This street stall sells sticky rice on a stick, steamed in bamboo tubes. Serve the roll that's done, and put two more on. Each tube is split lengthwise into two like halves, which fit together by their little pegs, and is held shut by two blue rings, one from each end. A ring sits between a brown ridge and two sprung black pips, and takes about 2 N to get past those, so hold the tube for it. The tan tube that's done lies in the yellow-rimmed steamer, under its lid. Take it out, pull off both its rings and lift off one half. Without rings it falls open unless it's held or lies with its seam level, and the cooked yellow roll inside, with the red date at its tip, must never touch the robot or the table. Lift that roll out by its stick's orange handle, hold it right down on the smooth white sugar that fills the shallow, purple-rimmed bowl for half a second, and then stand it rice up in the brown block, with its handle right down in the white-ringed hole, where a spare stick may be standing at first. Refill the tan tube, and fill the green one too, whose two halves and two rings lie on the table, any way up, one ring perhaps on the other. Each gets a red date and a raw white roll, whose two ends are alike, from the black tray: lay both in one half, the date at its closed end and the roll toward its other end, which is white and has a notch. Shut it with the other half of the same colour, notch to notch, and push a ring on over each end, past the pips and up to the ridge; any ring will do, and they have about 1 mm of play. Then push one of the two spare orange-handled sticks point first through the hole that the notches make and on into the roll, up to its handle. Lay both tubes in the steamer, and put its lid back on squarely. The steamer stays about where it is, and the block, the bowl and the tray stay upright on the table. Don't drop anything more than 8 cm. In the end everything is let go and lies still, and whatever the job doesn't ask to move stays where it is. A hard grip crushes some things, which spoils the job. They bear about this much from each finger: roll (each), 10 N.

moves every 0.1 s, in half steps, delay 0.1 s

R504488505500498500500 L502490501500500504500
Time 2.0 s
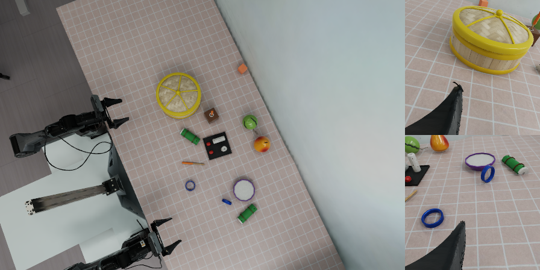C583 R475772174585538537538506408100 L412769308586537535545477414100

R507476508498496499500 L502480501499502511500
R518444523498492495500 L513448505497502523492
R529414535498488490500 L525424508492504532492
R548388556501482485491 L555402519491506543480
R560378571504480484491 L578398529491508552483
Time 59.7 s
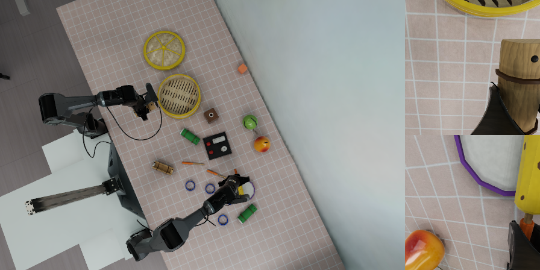C583 R546791232532591527410538480009 L435772309502600500543500410037

R515480492498500495492
R508486493
R503492495
R499496497
hold
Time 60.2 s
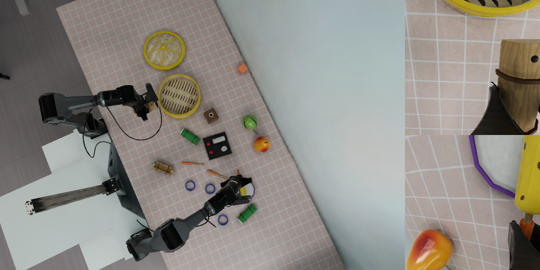C583 R548790231534590526411540480009 L435772309502600500543500410037

hold
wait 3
R506504501
R511510501499500497492
R518524500
R521542499496500498492
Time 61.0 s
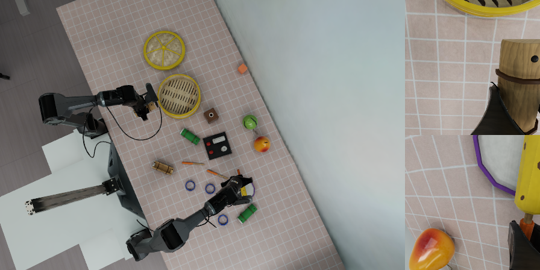C583 R549789231535590526411541479009 L435772309502600500543500410037

R516548499
R510546498
R506532501
R503526499
R501522498
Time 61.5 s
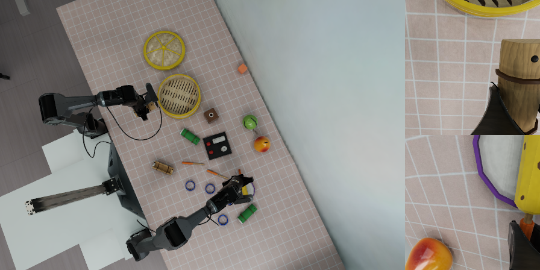C583 R551794231536590525411541479009 L435772309502600500543500410037

R501520498
R501520498
R501520498
R499516497
R499510497
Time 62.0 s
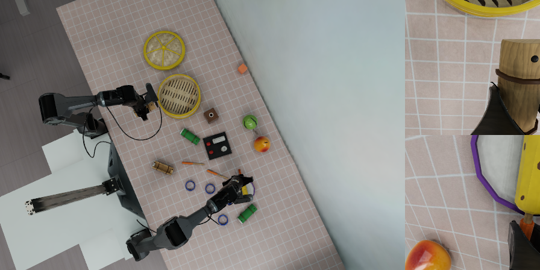C583 R551796231536590525412542479009 L435772309502600500543500410037

R499508497
R496508498
R497508496
R497508496
R496506498
R498506499
R496506498
R496506498
R498506499
R498504499
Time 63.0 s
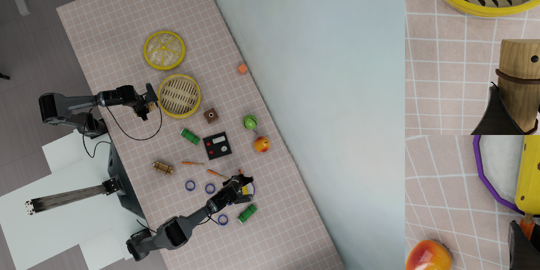C583 R551796232537589525412542478009 L435772309502600500543500410037

R496504498
R498504499
R498504499
R498504499
hold
hold
R498504499
R500506500
R500506500
R498506499
R498506499
R498506499
R498506499
R499506497
R498504499
R498504499
R498504499
R498504499
R498504499
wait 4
R498496499
R498490499
R498482499501500503492
R500472500501502503492
R501458498
R502444501
R503424513502494492492
